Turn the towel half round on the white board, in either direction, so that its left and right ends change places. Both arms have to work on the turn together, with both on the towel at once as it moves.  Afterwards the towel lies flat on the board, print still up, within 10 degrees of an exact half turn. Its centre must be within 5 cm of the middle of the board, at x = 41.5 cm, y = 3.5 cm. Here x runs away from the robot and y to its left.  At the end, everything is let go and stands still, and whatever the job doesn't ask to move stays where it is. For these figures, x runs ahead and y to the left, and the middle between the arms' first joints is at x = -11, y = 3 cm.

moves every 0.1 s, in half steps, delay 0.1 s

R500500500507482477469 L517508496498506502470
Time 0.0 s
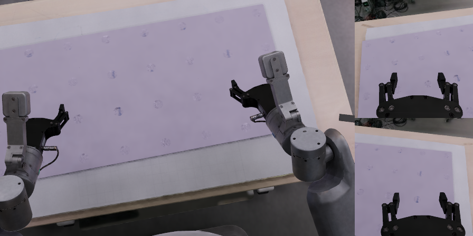C573 R540743346475558577595499531070e590732230 L430743330500556583600501500070e421735203

R500500500514466454469 L535514493493512505470
R502498500524450431480 L554522489489520509480
R500498500527438419495 L564522490490524511495
R502500500515462448500 L539512495495514507500
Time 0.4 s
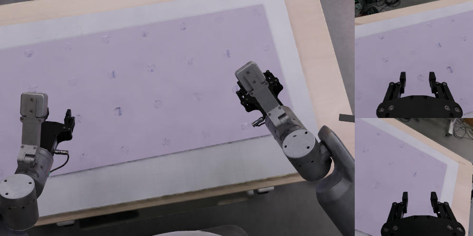C573 R539743346475558578569454556040e607719238 L440747328507561579599505487040e418734205

R506498503517462448500 L539516493493514505500e467486518
R500498502524444427500e563384569 L552524491489520509500e458482527
R506498501528436413500 L556528491488524513500
R505492505530436413500 L560526492490524511500
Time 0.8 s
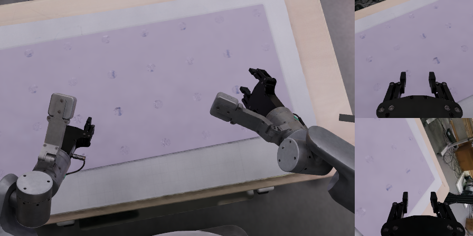C573 R540744346475558577515423562040e621700250 L450752326514568572596509474040e413732209

R503492504528438415500 L558526492488526511500
R501492504528438415500 L556526491488526513500
R513508522510456443500 L551524495490524513500
R529528538492478467500 L553526493488524511500
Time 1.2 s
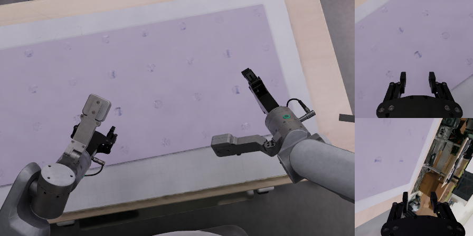C573 R540745346474561575447426542040e623689257 L463758323521575563589512455040e408729219

R540532550490484472500 L547524494488524513500
R534534547488482472500 L545520498490524513500
R536534547488482472500 L540520499492524513500
R534534547487480474500 L541520497490524513500
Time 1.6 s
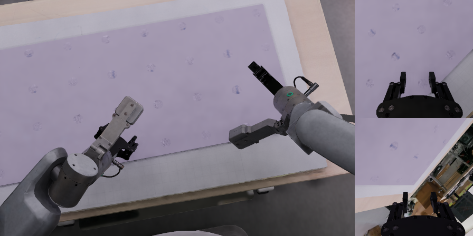C573 R548753355479573565428443540040e621688262 L473764321525582552578514440040e402721232

R532534545487480474500 L543520496488524513500e490454577
R530532544487480476500 L536518503492524513500
R529532542487478476500 L538516501490524511500
R529532540487476476500 L541516497488524511500
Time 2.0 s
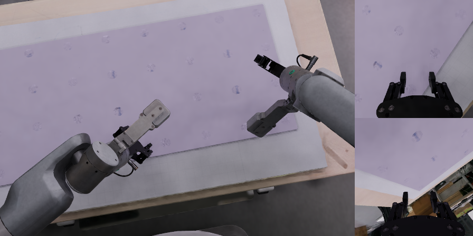C573 R555762364484584552411464529040e616690270 L483770318527589537564512424040e402713248

R525532538485476478500 L538514501490524511500
R525530538485476480500 L536514501490524511500
R523528535485474480500 L532514500490524511500e523440572
R522528533484474482500 L532514500490524511500e527432572
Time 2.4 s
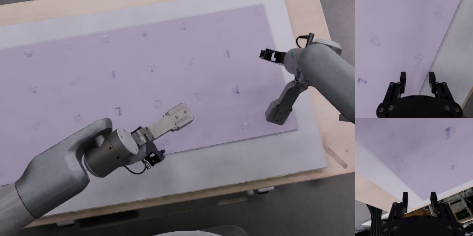C573 R560768370488591540404480517040e609691278 L490774316527593525550508414040e406705259

R516526528484476484500 L523510507492524513500
R515522524486478486500 L522506505492522511500
R508514519489484490500 L513504506497514508500
R508510515491486491500 L512504504497512506500e523452535
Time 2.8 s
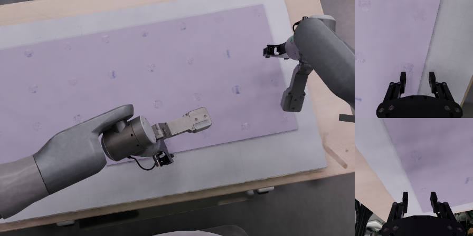C573 R563774374492596528400491501040e600690286 L495776315523596515536505407040e413693271

R507512511491484491500 L512506500493514505500e527444538
R505510511491486493500 L507500509497514508500
R505508509493488493500 L507500507497512506500
R505508509491486493500 L508502501495514507500
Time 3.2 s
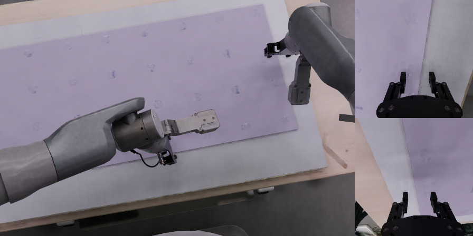C573 R564777376494598521401496490040e592689291 L497777315521598508527502404040e418686277

R505512507487482492500 L506502503495516509500
R503508508487482490500e441472536 L507500505495516507500e541450528
R501502506493490493500e465476523 L503500506497508504500e526462518
R507494509 L497496510
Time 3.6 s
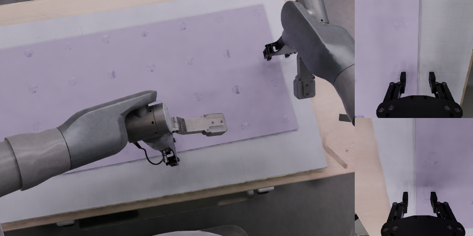C573 R564778376497599513402499481040e586687295 L498778315517598503519500402040e423681280

R504496503
hold
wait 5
R500506500 L500506500
R498512500 L500512498
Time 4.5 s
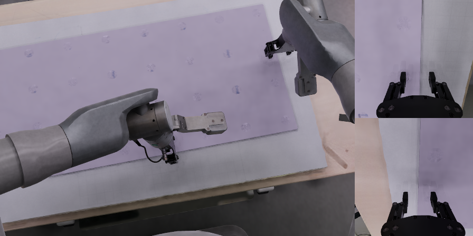C573 R565778377497599513402500481040e584686296 L498778315517598503519500402040e424680280

R498512500 L500512498
R498514498 L501514496
R498516500 L500516498e510496503
R498514500e496492503 L500514498e509492505
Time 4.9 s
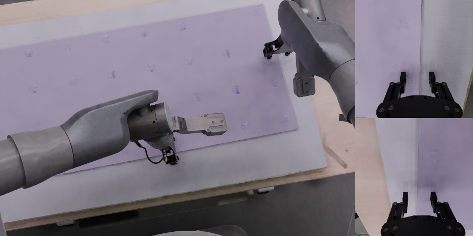C573 R564780377497599514402500481040e583686296 L498781314518598503519499402040e424680280

R500514498e497490504 L497510504
R506510503 L497512504
R502508502 L498510500
R500510502 L500512498
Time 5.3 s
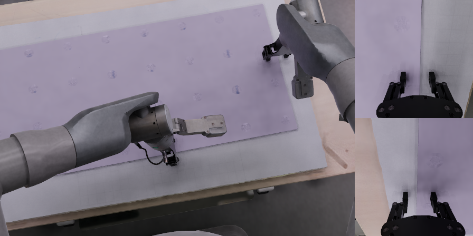C573 R564782377497599513402500481040e581686297 L498782315517598503519500402040e425680281

R502516500 L500516498
R500500500 L500500500
R500500500 L500500500
L500500500
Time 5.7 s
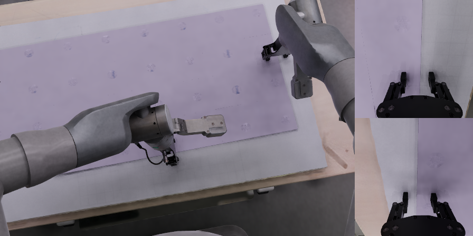C573 R564783377498599513402500481040e581686297 L498782315517598503519500402038e425680281

hold
R500504500500500500460 L498502498500500500461
R500506500500500500460 L498504498500500500461
R502506500500500500474 L500506498500500500474
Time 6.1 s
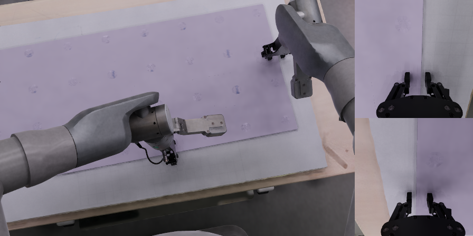C573 R564783377497599513402500481009e580686297 L498782315517598504519500402009e425680281

R502506500500500500492 L500506498500500500492
R502506500500500500492 L498506498500500500492
R502506500500500500492 L498506500500500500492
R502504500 L498506500
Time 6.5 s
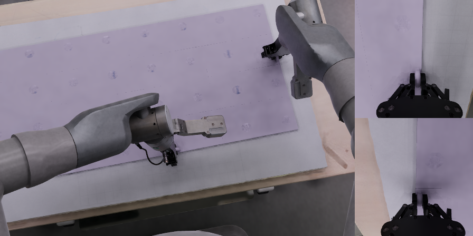C573 R564784377497599513402499481009e580686297 L498783315518598504519500402009e426680281

L498504500e504494503
Le504492503
hold
hold
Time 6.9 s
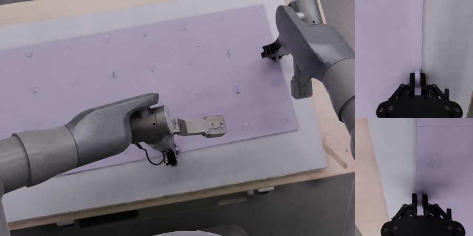C573 R564784377497599513402499481009e581686297 L498783315518598504519500402009e426679281

hold
R509500481500506498492 L493500495500506500492
R515498462501512496492 L487498490500512500492
R520492440499516496492 L480492487500516502492
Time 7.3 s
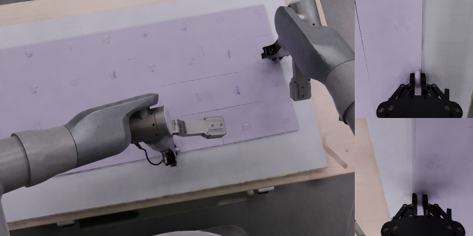C573 R566783372501599514401502487009e588686294 L497783314518598503513500401009e425677281

R517488432499520496492 L476488487498518502492
R514486441500516498492 L479486489500518500492
R514490441501516496492e554482471 L479488493502518500492
R513494433501520494492e550482470 L477494491500520500492
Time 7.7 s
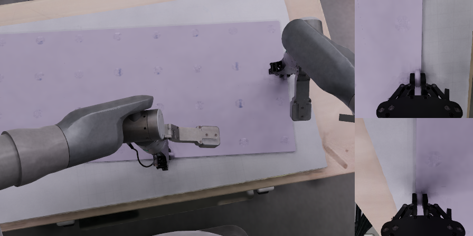C573 R569782361505599513400505500009e599686288 L494781312518598500501500400009e423673281

R512492441501516494492 L479496493500518500492
R506494440501516496492 L476496495500518502492
R505498430499520496492 L475496493500520502492
R505498436499518496492 L478496495500518500492
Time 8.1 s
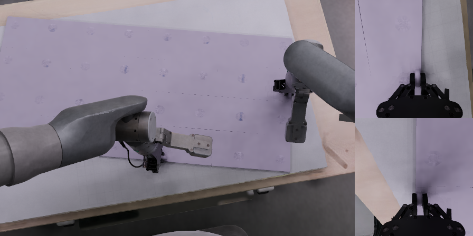C573 R571781348511599513401510514009e607684282 L489781310517598498486500401009e422670281

R502498438499518496492 L478496497500518500492
R499498431499520496492 L474496497500520500492
R496498437499518496492 L476496497500518500492e483496494
R492498436497518496492 L474498499500518500492e483500494
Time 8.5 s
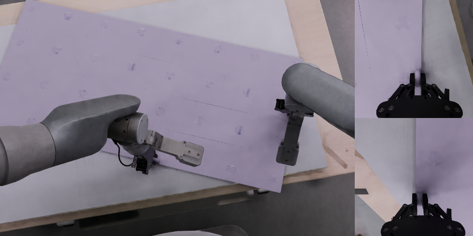C573 R571781335517598510405513528009e612683278 L485781309516599496472500404009e420667280

R491498432497520494492e509488495 L476498497498520498492
R490498438497518496492e506484499 L476498499498518500492
R487494444499518496492 L475496507500518500492
R482494437499520494492 L473498508502522500492
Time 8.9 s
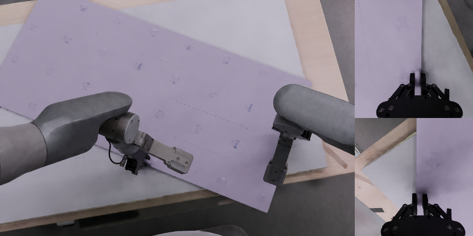C573 R569781322522597505411518542009e613682277 L480781309517598492458500409009e418667279

R482496441497518496492 L475498507500518502492e485506494
R478498440496518497492e492488513 L475498507500518502492e483512494
R474498436497522496492e487484520 L477500507498520498492
R477494448497518496492 L477498507498518500492
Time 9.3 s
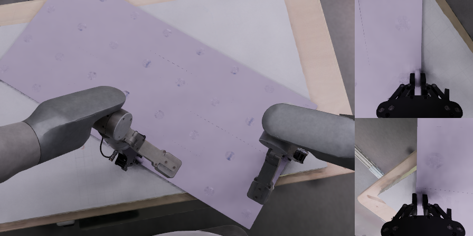C573 R565781307526596498420523556009e611682279 L475781310515598489443500418009e416667278

R470494450497518496492 L474498513500518500492
R465496443497522496492 L474496517500522500492e491506495
R466494451497518496492 L474498513500520502492e489512494
R464494453497518496492e467488532 L478500513500518500492
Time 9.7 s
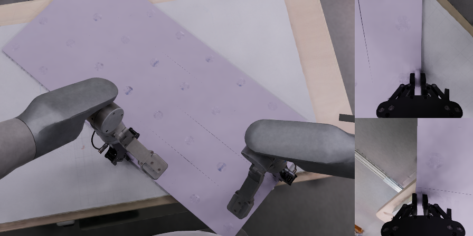C573 R558781295529595491431527567009e606681284 L470781313512598488431500428009e415668278

R459494448495520495492 L476500517500522500492
R461494458497516496492 L476498517500518500492
R458496456494520497492 L479498519500520500492
R450498449494522497492 L477498523500524500492
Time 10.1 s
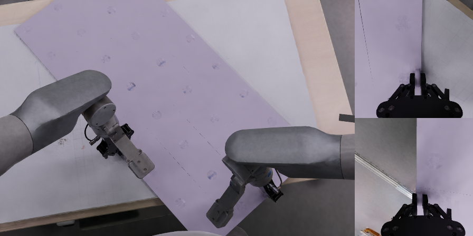C573 R551780287530594484442531575009e600681289 L466781316511598486421500438009e416669278

R455498458494520497492e458498529 L479500519500520502492e504516501
R451496459494520497492e454498528 L481502520500520502492e504518501
R448494465495522495492 L482500526498522498492
R450496467494520497492 L482498526500520500492
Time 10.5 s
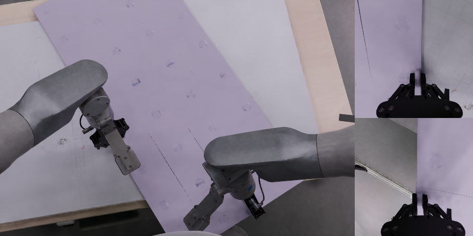C573 R541780278529592476456536582009e592683293 L462781321509598484412500452009e417672279

R446500466494520499492 L484502526500520500492
R442502464492522499492e456514514 L484504528500522500492
R444502468494522499492e456510514 L486504528500520502492
R473500488498510498492 L494500517500510500492
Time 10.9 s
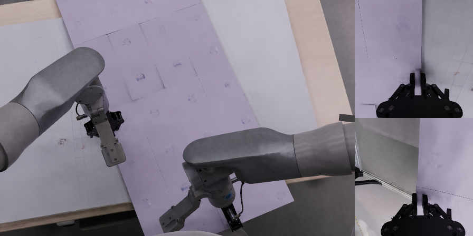C573 R530780271526591467470540587009e584687296 L459781326506598483406500467009e421674280

R475498491496508499492 L494500515500508500492
R469498488496512499492 L494500515500512500492
R471498492498510498492e457468522 L496500518500512500492
R480498499500506498492 L496500516500508500492
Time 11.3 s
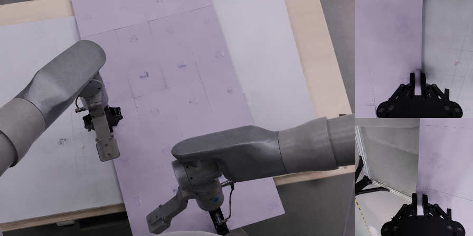C573 R525781268524590463476542587009e578686298 L458782329504598482403500474009e424675281

R482498498498506500492 L496500514502506500492
R484498496498506500492 L499498510500506500492
R484498496498506500492e481486508 L499498508
R486498496498504500492 L497498510500504500492e500512498
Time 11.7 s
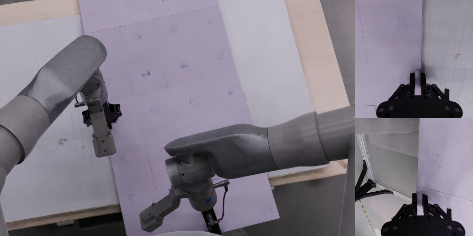C573 R521781267523589461481544588009e574683300 L458782331503598482402499479009e426677282

R488498498500504500492 L497498508e498512498
R492494499500502500531 L499496504500502498531
R496490497500500500531e487476506 L498492502500502500531
R498492500500500500524e489476507 L500492502500500498524
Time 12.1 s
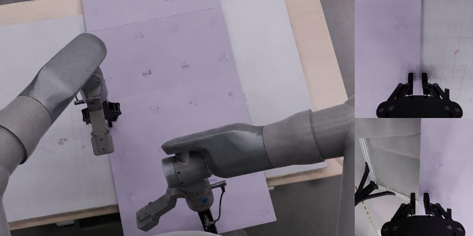C573 R520780266522589460483544588032e572682300 L457782331503598482402499480032e427678281

R497496506502498500507 L504494503500500498507
R496496501 L504494501
R496496501 L504494501
R498498502 L504494503
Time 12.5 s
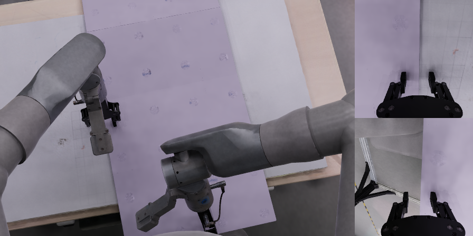C573 R520780267523589461482544588039e571680301 L457781331503598482402499480039e426678281

L502496502
hold
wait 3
R501476510500494502500 L502494498
R503454521501488504500 L503488496502500500500
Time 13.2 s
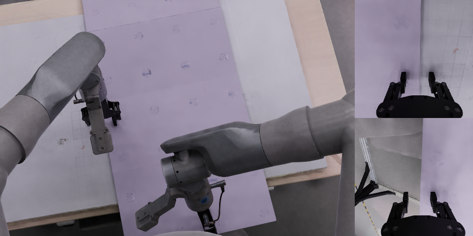C573 R520778267523589460481544588039e570676301 L458781331504598482402500480039e425677281

R510460548503484506500 L499486490
R514472564503484506500e483416506 L498488484504500503500
R517480571506486503500e482426502 L500490484
R516486575506484503500 L500492482504500501500
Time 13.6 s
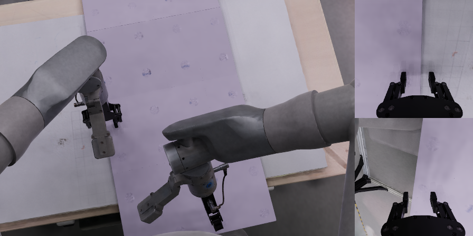C573 R522771279523591464467542585039e569663302 L458778328503599485402500480039e422673280

R516494575503482504500 L500496482
R514496573503484504500 L501498480502500500500
R515498571503484504500 L500498482504502503500
R516502573503482504500e508500499 L501498480
